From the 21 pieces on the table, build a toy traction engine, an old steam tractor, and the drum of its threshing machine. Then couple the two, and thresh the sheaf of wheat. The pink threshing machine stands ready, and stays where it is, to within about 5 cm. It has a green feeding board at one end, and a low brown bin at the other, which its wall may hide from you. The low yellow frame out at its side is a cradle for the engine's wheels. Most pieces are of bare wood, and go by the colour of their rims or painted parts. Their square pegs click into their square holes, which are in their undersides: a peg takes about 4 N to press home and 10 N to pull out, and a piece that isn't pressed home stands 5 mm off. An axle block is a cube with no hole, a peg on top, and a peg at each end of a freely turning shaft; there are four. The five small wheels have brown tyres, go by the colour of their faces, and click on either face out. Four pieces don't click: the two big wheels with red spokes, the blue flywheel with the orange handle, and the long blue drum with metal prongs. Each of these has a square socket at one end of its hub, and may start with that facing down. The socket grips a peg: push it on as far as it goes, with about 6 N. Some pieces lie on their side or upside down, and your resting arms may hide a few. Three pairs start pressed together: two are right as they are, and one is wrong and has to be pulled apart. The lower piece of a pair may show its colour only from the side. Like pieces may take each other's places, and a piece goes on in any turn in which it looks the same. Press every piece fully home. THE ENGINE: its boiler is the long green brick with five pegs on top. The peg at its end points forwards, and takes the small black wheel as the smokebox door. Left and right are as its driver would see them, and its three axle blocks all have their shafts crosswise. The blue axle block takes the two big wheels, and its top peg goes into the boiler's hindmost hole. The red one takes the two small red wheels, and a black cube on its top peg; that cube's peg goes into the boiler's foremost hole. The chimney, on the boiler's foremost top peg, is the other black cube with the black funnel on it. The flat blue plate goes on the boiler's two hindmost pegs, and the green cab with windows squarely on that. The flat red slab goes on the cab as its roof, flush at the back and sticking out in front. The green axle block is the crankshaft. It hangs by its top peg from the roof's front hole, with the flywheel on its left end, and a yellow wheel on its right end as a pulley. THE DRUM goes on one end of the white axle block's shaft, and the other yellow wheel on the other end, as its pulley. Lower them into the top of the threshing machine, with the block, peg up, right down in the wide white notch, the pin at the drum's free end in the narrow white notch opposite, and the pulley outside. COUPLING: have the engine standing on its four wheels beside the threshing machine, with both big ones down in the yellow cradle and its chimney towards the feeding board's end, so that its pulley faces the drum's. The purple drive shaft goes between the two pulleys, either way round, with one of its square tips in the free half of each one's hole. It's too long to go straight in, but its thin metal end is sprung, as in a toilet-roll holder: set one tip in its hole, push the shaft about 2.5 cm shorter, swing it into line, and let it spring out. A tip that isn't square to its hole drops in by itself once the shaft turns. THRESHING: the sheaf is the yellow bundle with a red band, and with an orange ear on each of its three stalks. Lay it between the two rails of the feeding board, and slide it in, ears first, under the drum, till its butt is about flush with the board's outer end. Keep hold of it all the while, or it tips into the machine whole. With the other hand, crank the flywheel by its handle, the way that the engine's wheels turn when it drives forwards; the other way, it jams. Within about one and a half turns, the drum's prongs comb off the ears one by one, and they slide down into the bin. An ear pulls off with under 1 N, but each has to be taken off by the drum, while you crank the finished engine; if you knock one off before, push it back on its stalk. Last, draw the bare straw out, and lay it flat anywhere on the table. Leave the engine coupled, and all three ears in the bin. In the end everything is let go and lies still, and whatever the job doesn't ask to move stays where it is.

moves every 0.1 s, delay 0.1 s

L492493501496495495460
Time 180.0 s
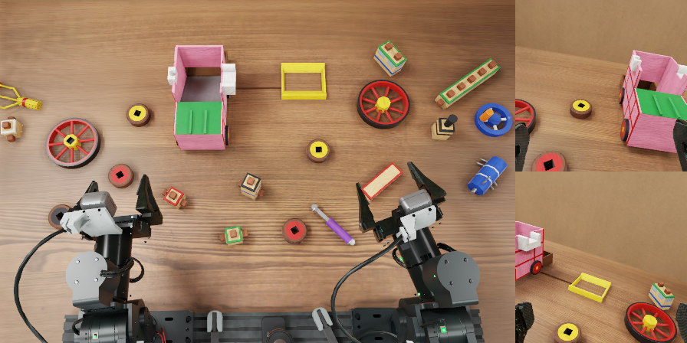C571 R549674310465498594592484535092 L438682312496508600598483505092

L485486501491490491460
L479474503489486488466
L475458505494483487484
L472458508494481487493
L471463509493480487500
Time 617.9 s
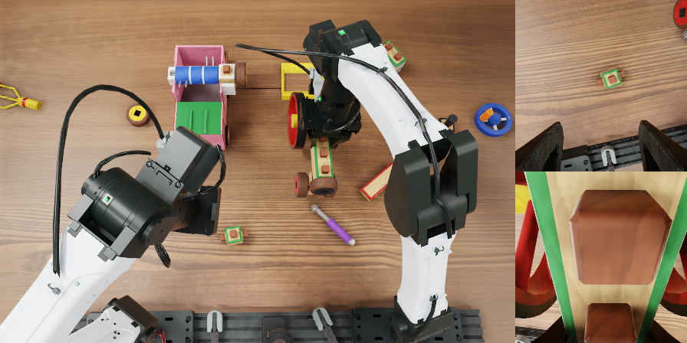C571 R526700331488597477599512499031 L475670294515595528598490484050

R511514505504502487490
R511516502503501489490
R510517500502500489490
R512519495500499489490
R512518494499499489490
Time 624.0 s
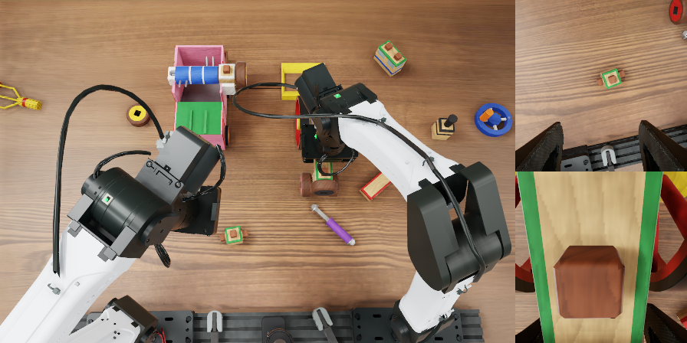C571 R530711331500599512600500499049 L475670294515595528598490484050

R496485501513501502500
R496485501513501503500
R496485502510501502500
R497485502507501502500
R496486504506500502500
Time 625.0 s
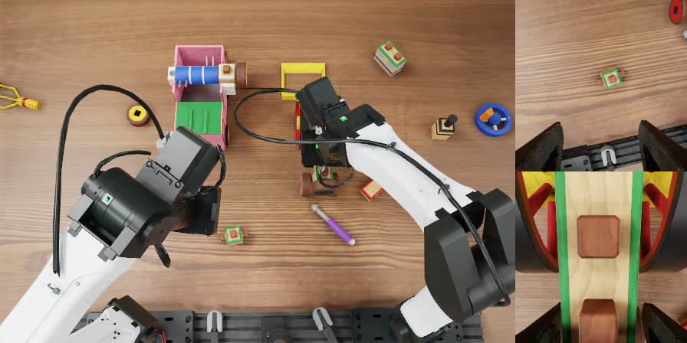C571 R529708331499596527600502499049 L475670294515595528598490484050

R499499502
R499499502
R499498502
R499499501
R499499502
R499499501
R499499501
R499499501
R500499501
R500499501
R500499501500500501460
R500499501500500500460
R500499501500500500470
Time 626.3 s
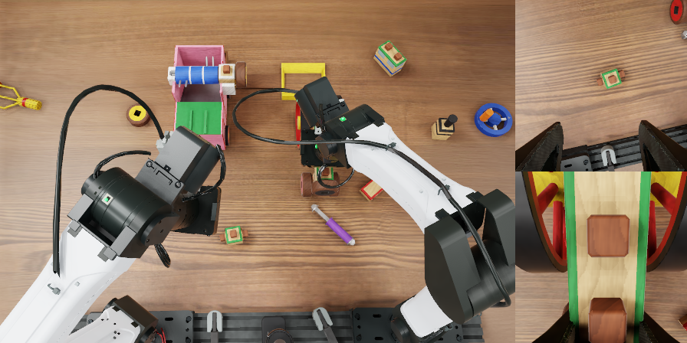C571 R529708331498596527600502499031 L475670294515595528598490484050

R500499501500500500470
R500499501500500500470
hold
hold
hold
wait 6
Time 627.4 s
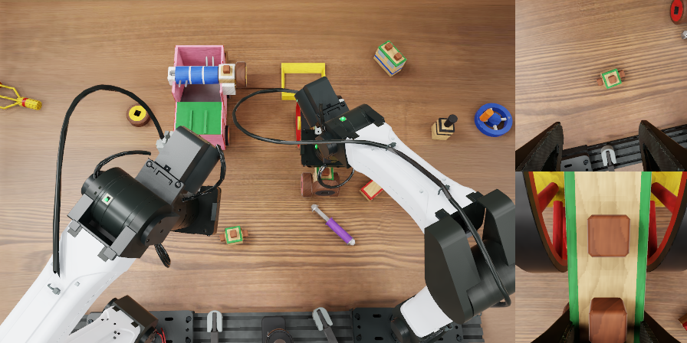C571 R529708331498596527600502499031 L475670294515595528598490484050

hold
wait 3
R501492501
R501484501
R501474512
R500468523
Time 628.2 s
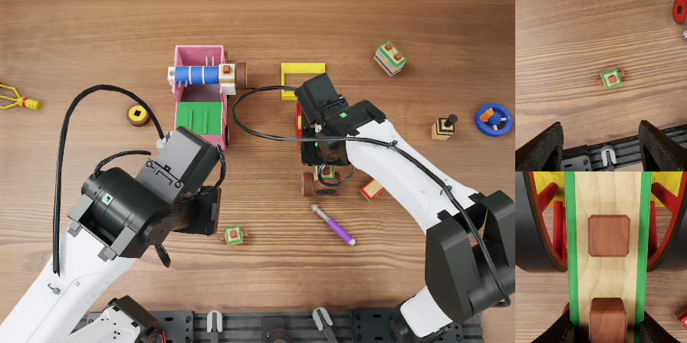C571 R529705331499597525600501499031 L475670294515595528598490484050

R501470535
R503480539
R505489534
R506493534
R507493536
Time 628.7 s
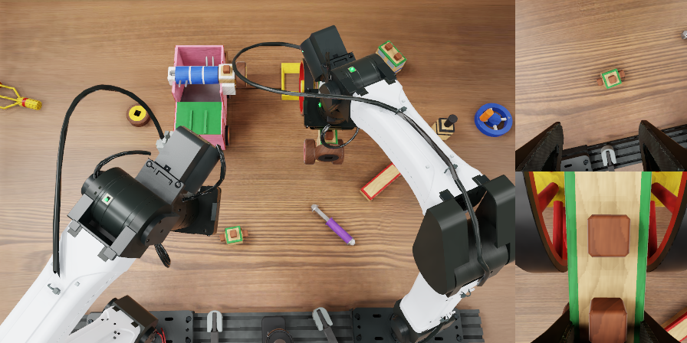C571 R530693345499596528600501498031 L475670294515595528598490484050

R508493536
R511497536
R514499537
R514502536
R517506534
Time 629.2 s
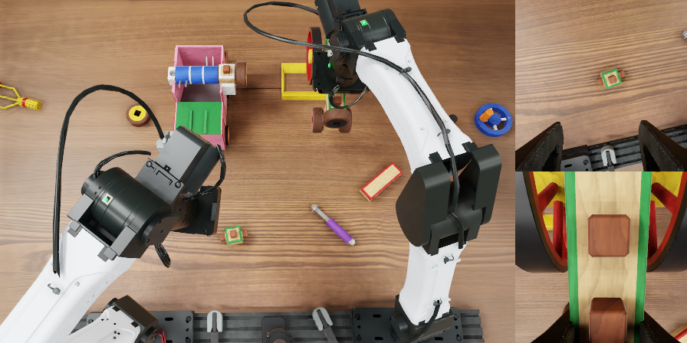C571 R535690361499596528600501497031 L475670294515595528598490484050

R517509531499498501490
R517511528
R512510520
R508514513
R504516508
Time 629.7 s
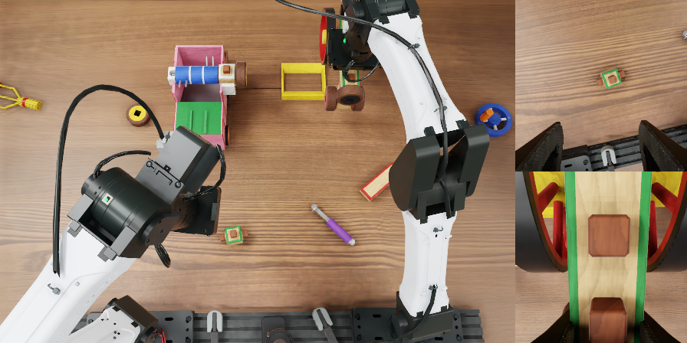C571 R542692373500596528600501497031 L475670294515595528598490484050

R503517507
R503518507
R504519504
R504520502
R504521501497499501490
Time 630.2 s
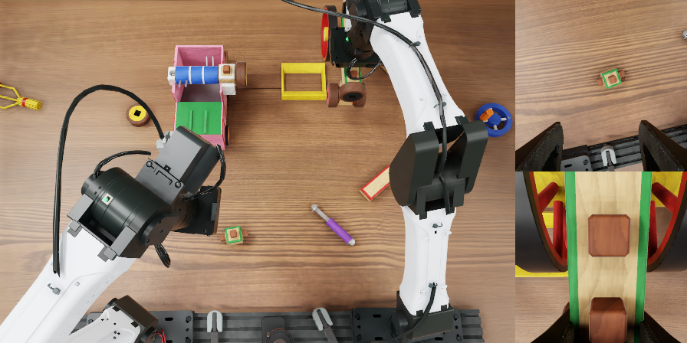C571 R543694376500596530600501498031 L475670294515595528598490484050

R504522500497499501490
R504525499496499501490
R503523497495500501490
R503520496495500501490
R502518496496500501490
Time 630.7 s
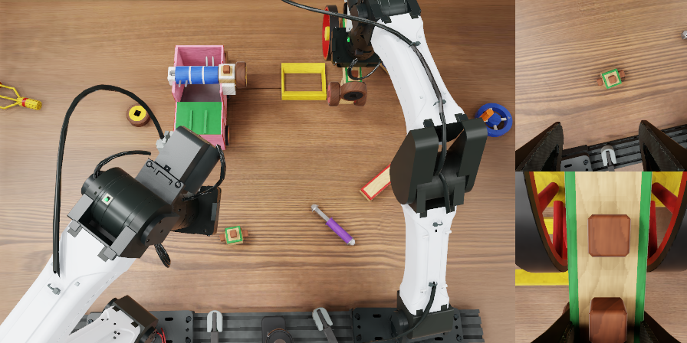C571 R544697378500595530600501498031 L475670294515595528598490484050

R501515496496499501490
R502515496496499501490
R502515496496500501490
R501514496497500501490
R500510497
R499504499
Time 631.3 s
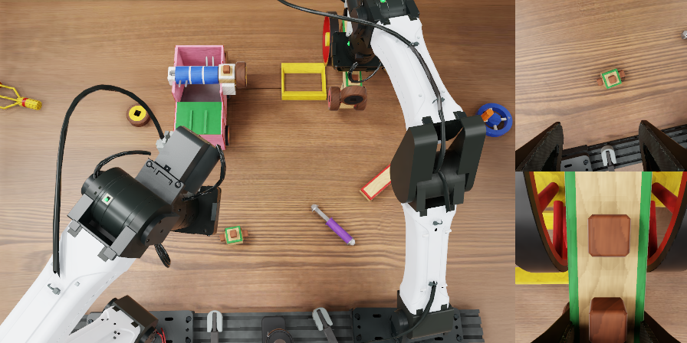C571 R545700377499596527600501498031 L475670294515595528598490484050

hold
hold
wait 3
R488499494
R476499487
R469499480
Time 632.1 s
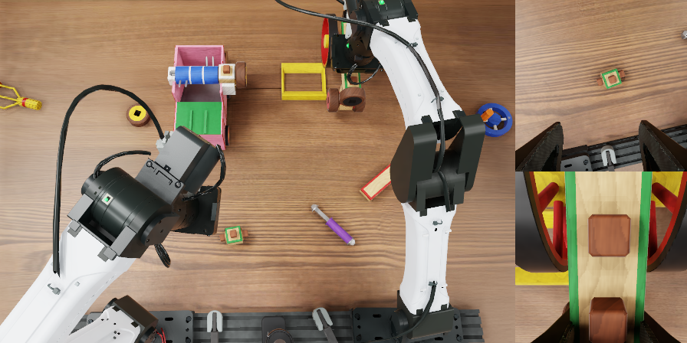C571 R544703376499596527600502498031 L475670294515595528598490484050

R461491476
R458488473
R460489474
R470489480
R476488483
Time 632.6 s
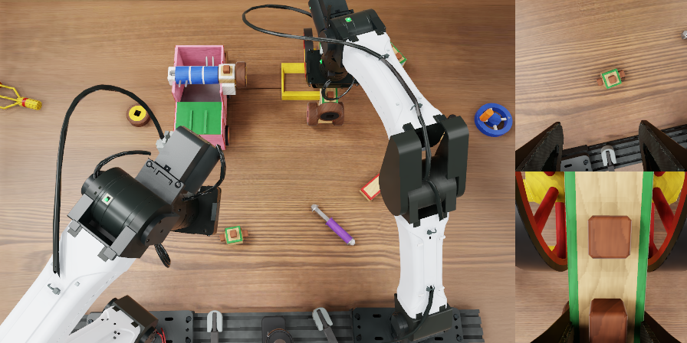C571 R532705369500597526600500499031 L475670294515595528598490484050

R479487485
R479487486
R479486487503499501490
R481485489503499501490
R487486491503500501490
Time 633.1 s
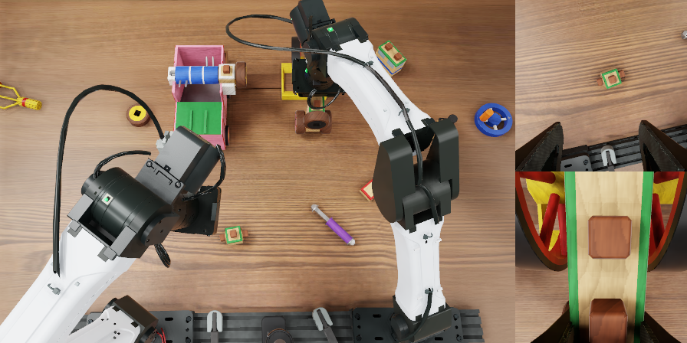C571 R526706366500597525600500498031 L475670294515595528598490484050

R492489493503500501490
R494488494503500501490
R494491493
R494494493
R494493492
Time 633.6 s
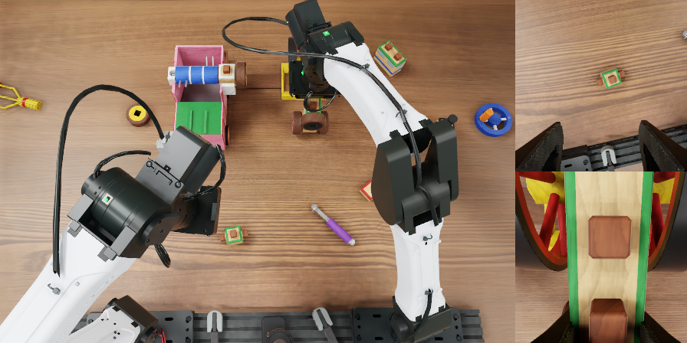C571 R525707366500596527600501498031 L475670294515595528598490484050

R494493492
R494493492
R494493492
R494493492
R494492492
R494493494
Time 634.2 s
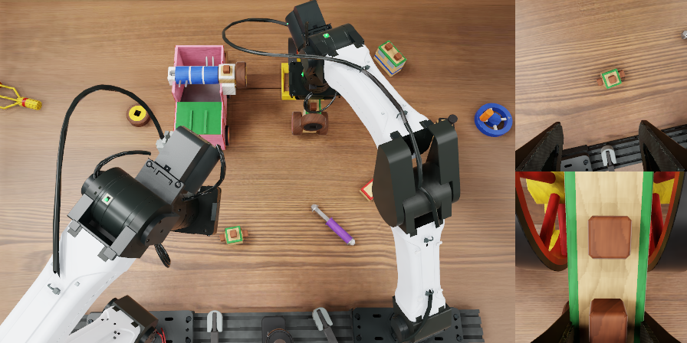C571 R525707365500596527600501498031 L475670294515595528598490484050

R496493496
R498493498
R500493500
R501493501
R501493501
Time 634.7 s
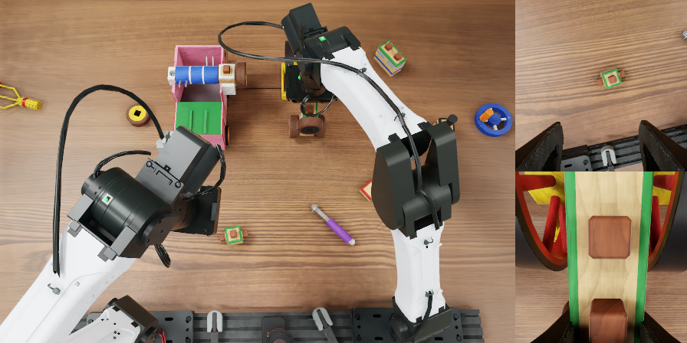C571 R523707363499596526600501499031 L475670294515595528598490484050

R501494502
R501495502
R501497502
R501498502
R501499502
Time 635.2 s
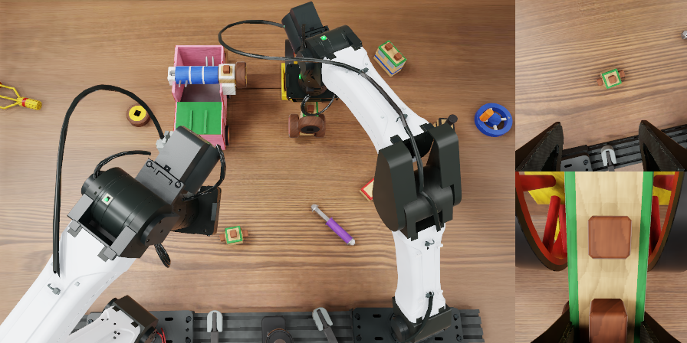C571 R523705363499596527600502499031 L475670294515595528598490484050

R501499502
R501499502
R501499502
R501499502
R501499502
R501499502
R501499502
R501499502
R502501503500501500490
R503504504
R502504504
R501507503
R501509503
R501512503
R502515500
R502515499
R503516497
R504516496497501499490
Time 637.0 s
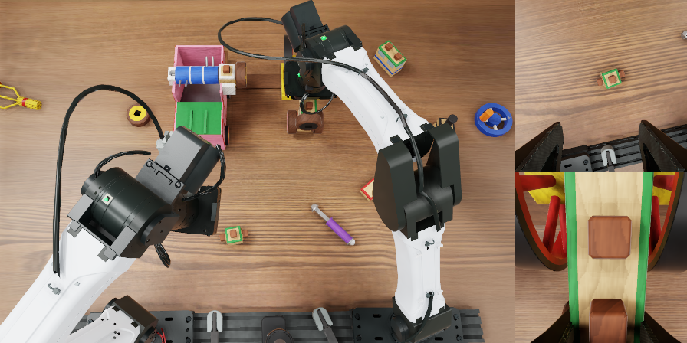C571 R522705365498595530600503499031 L475670294515595528598490484050

R504516496497501499490
R504515495497501499490
R504514496497501499490
R503511497
R502508499
